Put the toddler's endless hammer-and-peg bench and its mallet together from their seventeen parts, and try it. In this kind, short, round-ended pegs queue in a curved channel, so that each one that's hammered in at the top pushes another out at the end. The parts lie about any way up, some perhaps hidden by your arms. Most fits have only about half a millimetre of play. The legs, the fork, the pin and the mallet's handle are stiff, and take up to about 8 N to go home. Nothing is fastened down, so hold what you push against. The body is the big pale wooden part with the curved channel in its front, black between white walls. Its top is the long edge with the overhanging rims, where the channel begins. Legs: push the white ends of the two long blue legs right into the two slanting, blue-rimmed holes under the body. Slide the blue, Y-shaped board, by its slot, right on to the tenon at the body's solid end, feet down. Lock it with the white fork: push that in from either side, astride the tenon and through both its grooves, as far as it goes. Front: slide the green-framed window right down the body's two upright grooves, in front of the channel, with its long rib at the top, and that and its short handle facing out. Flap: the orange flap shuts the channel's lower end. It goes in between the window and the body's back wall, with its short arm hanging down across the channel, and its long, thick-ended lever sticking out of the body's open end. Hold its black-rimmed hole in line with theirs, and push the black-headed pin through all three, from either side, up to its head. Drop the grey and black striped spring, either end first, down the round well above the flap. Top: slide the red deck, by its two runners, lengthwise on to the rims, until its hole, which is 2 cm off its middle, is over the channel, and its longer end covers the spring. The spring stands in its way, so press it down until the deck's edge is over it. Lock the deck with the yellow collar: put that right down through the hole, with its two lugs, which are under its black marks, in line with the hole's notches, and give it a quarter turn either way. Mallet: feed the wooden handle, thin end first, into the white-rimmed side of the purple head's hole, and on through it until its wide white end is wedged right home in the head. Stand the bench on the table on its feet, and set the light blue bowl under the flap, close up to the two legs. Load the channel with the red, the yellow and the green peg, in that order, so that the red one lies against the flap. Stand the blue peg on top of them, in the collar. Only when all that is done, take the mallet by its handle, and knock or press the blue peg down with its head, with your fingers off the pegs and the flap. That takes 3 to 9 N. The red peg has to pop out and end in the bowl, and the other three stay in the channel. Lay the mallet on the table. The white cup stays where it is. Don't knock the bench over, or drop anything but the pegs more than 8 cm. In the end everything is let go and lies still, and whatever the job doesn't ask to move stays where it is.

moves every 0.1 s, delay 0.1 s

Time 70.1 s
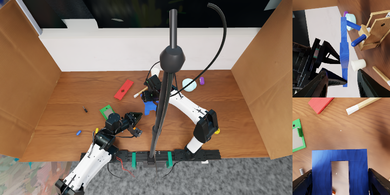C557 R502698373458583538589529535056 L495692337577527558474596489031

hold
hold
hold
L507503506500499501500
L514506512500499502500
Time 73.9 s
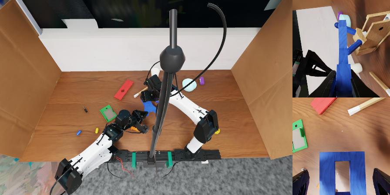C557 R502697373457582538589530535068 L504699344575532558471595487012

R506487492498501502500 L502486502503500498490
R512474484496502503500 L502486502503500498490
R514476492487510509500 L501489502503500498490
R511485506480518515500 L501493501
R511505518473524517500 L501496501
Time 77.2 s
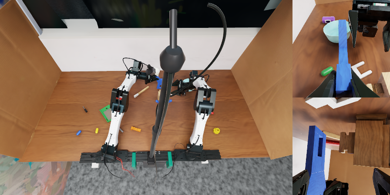C557 R551729410418554517485509401068 L526712424595529505504504400012

R499500498 L496508477493503496490
L497501478493503498490
L497486484497503498490
L498486488497502498490
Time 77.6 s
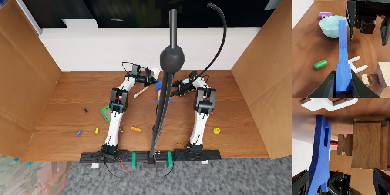C557 R551729409417553517485508401068 L525718421596528503503499400012

L498487489498502498490
L499487489498502498490
L499486489499502498490
L499487491499502498490
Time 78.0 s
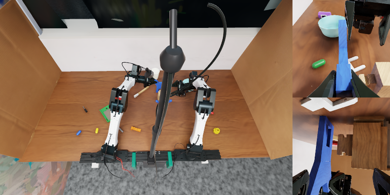C557 R551729409417553517485508401068 L525716420596528503503498400012

L500491494499502498490
L500497496
L500502498
L499504499
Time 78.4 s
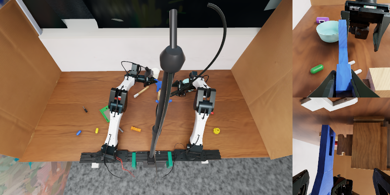C557 R551729409417553517486509401068 L525713418597526501501499400012

L499503500
L500503500
L500502501
L500502501
L500502501
L500502501
L500502501
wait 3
L499501496501499500490
L498501492502499500490
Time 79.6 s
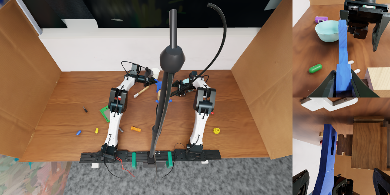C557 R551729409417553517486509401068 L525714418597526501501498400012

L498499492
L499491497503499500490
L500486500504499500490
L500487500504499500490
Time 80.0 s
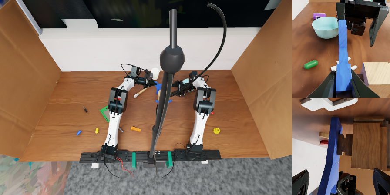C557 R551729409417553517486509401068 L524716416596526501502497400012

L500489500503499500490
L500491501503499500490
L500493501
L500496501
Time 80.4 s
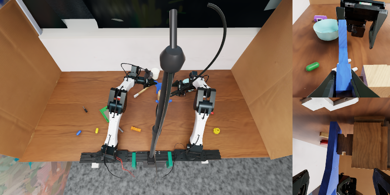C557 R551729409417553517486509401068 L524714416597526502502499400012

hold
hold
hold
hold
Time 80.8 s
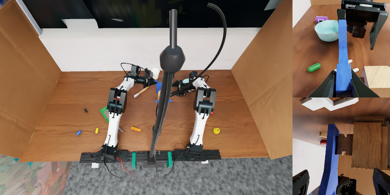C557 R551729409417553517486509401068 L524714416596526502502500400012

hold
L501500499
L501499499
hold
L501498500
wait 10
L500498500
L500498500
L500498500
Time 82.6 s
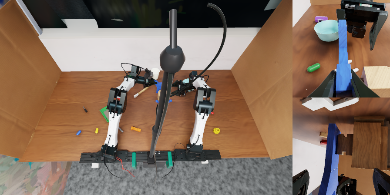C557 R551729409417553517486509401068 L525714416596526502502499400012

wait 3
L500500498
L500500496
L500500493
L499503491
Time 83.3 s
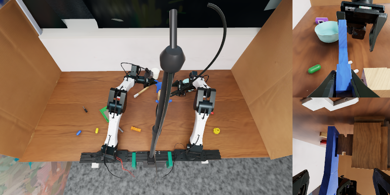C557 R551729409417554517486509401068 L525712415597526502502501400012

L499507493
L499509496
L499510496
L499509497
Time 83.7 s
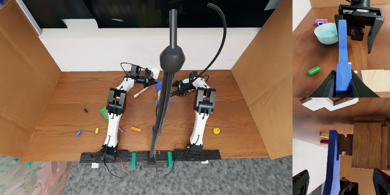C557 R551729409417554517486509401068 L525711414597526503502502400012

L499509497
L499509497
L500509497
L500507497
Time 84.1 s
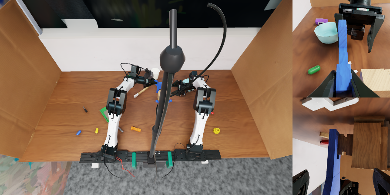C557 R551729409417554517486509401068 L525712414596526503503502400012

L500505497
L500504497
L500503497
L500502498
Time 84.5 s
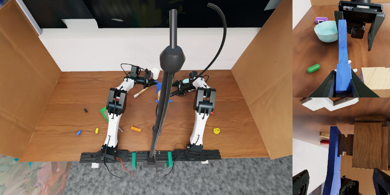C557 R551729409417554517486509401068 L524713414596527503503501400012

L500501498
L501501498
L501501498
L500501498
L500501498
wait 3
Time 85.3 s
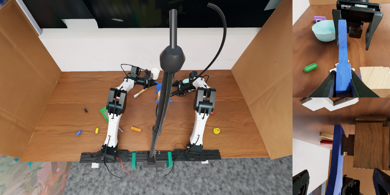C557 R551729409417554517486509401068 L524714413596526502502498400012

L501499502
L501499502
L500499497
L500499492
L500499487
